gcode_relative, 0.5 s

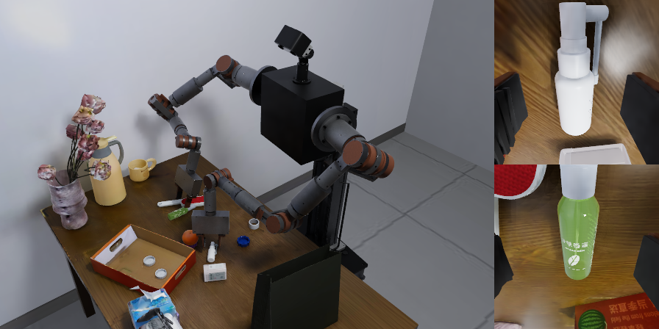R 507 -240 71, 33 3 -94, -8 100 0, 70. L 517 49 51, 8 12 -99, -83 56 0, 54. Base. Head 0 50. Camera 1065 1202 1307, -44 -70 -56, -85 53 0

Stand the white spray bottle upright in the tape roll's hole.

T1 G91 G1 X0.0 Y0.0 Z0.0 A0.0 B0.0 C0.0 S70.4
T2 G91 G1 X0.7 Y1.3 Z-10.4 A-0.1 B-0.1 C0.2 S52.2
